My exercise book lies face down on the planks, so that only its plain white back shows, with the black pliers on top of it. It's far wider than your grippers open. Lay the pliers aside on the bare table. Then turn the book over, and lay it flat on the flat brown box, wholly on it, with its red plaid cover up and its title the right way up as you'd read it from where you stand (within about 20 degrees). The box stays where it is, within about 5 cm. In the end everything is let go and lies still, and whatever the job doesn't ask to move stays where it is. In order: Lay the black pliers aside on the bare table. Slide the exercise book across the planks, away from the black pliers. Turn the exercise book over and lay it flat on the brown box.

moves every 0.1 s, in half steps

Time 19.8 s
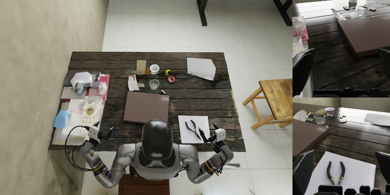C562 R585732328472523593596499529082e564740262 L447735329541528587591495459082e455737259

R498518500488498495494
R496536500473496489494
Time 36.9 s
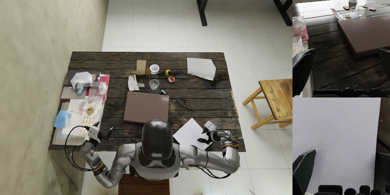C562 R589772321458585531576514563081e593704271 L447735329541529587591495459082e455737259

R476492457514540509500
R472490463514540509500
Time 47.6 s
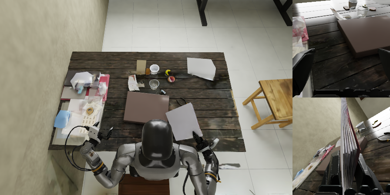C562 R568739323458488590570559540016e567723244 L447736329541529587591495459082e455737259

R474462553526498455490
R472466553526500455490
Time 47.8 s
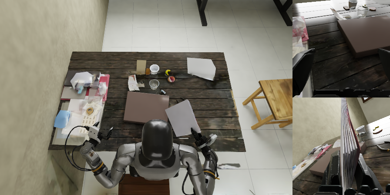C562 R566737328456488589577546544016e567725245 L447736329541529587591495459082e455737259

R468468554526502455490
R464470552526504457490
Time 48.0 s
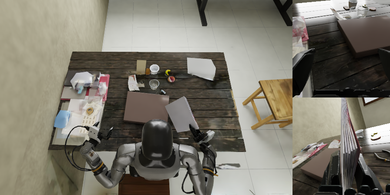C562 R564735333456487589582533546016e567728248 L447736329541529587591495459082e455737259

R460474550526504457490
R458476550526504457490
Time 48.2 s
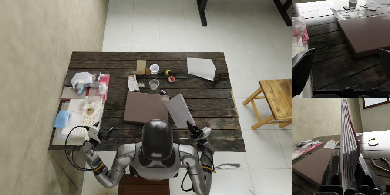C562 R561733337456487589586520546016e567730250 L447736329541529587591495459082e455737259

R456478550526504457490
R454482548526504457490
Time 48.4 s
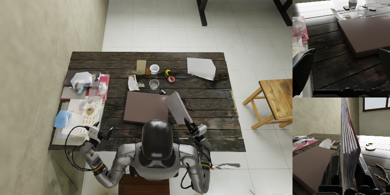C562 R558732341455488589589506546016e566733253 L447736329541529587591495459082e455737259

R454484546526502457490
R452488542526502455490
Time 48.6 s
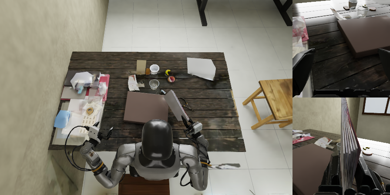C562 R554731345454488588589492545016e566735256 L447736329541529587591495459082e455737259

R452490540526500455490
R452492538526500457490
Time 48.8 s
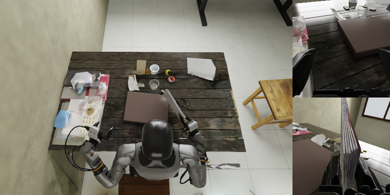C562 R552731348454489588588481544016e566737258 L447736329541529587591495459082e455737259

R452494536528496457490e490528545
R453502532526496459490
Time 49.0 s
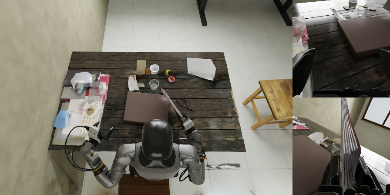C562 R547731352451489587583464542016e565740262 L447736329541529587591495459082e455737259

R455504530528492459490
R455506526528488459490
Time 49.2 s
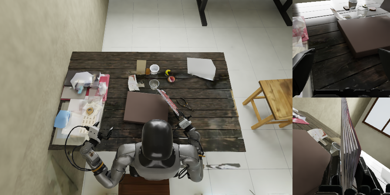C562 R544733354448490585577451541016e565741266 L447736329541529587591495459082e455737259

R455506524528488461490
R457508518528484461490
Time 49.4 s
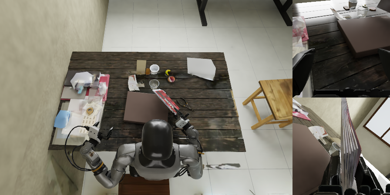C562 R540734356444491582569440540016e565742269 L447736329541529587591495459082e455737259

R459508516528482463490
R462508512530478465490
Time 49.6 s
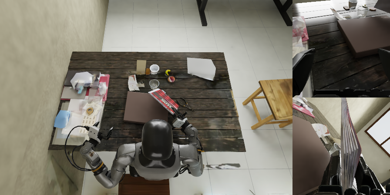C562 R537736357439493579559430539016e567742272 L447736329541529587591495459082e455737259

R466510510530476467490
R468512505531474469490
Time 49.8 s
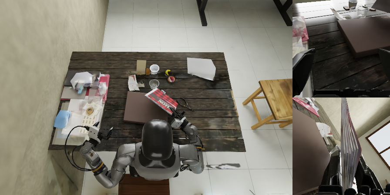C562 R535738358433494574548421538016e568742276 L447736329541529587591495459082e455737259

R468512503531472471490
R470512501533472472490
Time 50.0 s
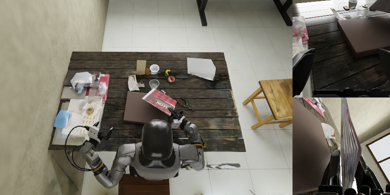C562 R532740358427495568538414535016e569742279 L447736329541529587591495459082e455737259

R472512499533470474490
R476514497533468476490
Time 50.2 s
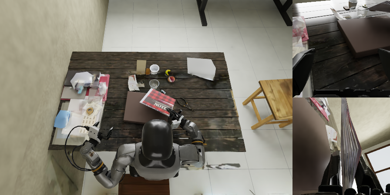C562 R530742358421496562528409530016e571741284 L447736329541529587591495459082e455737259

R478514495533468478490
R478514495533466480490
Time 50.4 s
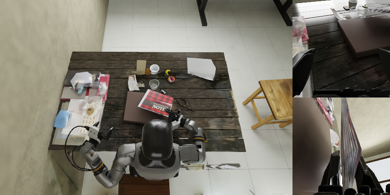C562 R528744357417497556520406526016e571741287 L447736329541529587591495459082e455737259

R482514495531466481490
R484516497531468479490
